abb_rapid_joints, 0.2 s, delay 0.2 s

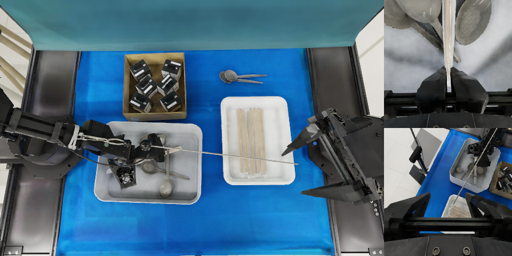R joints 20 -37 21 2 60 -2, -114 -186 373, -27 68 -69, 93 38 1, 70. L joints -10 5 43 -9 58 -24, -68 239 38, -9 27 -96, -94 -35 -1, 6. Camera -157 6 832, 26 1 -96, 0 -100 -1
T_ROB_R: MoveAbsJ [20.2,-37.2,20.9,2.1,60.2,-2.2], vmax, fine, tool0;
T_ROB_R: g_MoveTo 69.6;
T_ROB_L: MoveAbsJ [-9.6,4.5,42.6,-9.1,57.9,-24.2], vmax, fine, tool0;
T_ROB_L: g_MoveTo 5.6;

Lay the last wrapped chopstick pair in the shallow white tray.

T_ROB_L: MoveAbsJ [-3.4,-9.1,36.0,-7.1,79.0,-22.4], vmax, fine, tool0;
T_ROB_L: g_MoveTo 0.0;
